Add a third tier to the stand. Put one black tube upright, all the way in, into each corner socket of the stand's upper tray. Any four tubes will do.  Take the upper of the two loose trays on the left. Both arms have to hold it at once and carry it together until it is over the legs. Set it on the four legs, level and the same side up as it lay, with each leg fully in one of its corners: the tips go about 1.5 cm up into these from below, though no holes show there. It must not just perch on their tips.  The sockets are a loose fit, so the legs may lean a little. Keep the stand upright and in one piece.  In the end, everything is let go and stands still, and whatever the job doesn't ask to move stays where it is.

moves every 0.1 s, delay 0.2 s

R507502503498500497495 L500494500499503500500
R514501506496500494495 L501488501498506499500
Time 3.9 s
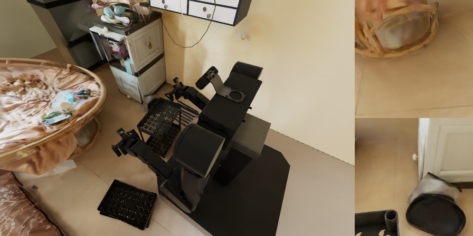C552 R485674453423535553556498583099e588686396 L420679356424540552558504581099e508686279

R525500511494500491485 L499475499498511500500
R532497514493501490489 L496461499498514502500
R535497516494501489483 L493452495496515503500
R534499514493500489490 L495450497497517502500
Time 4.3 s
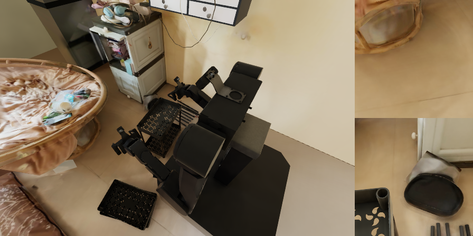C552 R491678455428550549556499583086e591685399 L422676358434545560568502573099e503684276

R535500514493500488484 L495448497497518503500
R535500514493501488490 L494450496496518503500
R534500513493500489483 L493452496495518503500
R533501513493500489489 L493454497495518502500
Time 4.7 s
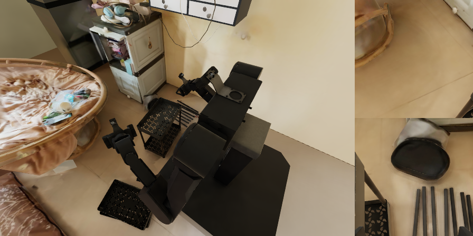C552 R505680460439568541556500583065e597681407 L422660358453549574585503552099e485677269

R535502515493501487483 L491459499495517501495
R534503514492501487490e528474532 L488465500495517500495
R530504514493500489487e530470534 L488471504494518499489e450446485
R529507512495499487493 L484474504493517499492e451440485
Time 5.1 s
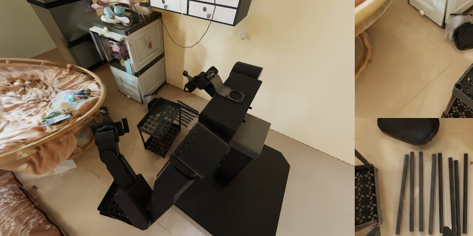C552 R517681464451581532557501582042e604676415 L422641358475552582597506525096e465663264

R519508506495500492493 L480479503491517500483
R511505503496500496500e517479518 L477480507494517498488
R509503502498500497500e519475521 L475485513494517496477e464452516
R507502502501498496500 L471488513494516497484e465448518
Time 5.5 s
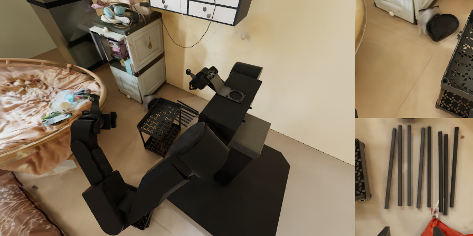C552 R526682468462589525557501582030e612668425 L419629360499558581600507496077e447643262

R500503497 L470492508492513498479
R499504495e508485511 L471493507494510496488
R499503496e511480516 L479496510496509496485e482466521
R504502498501498497500 L485497512497508497493e485465519
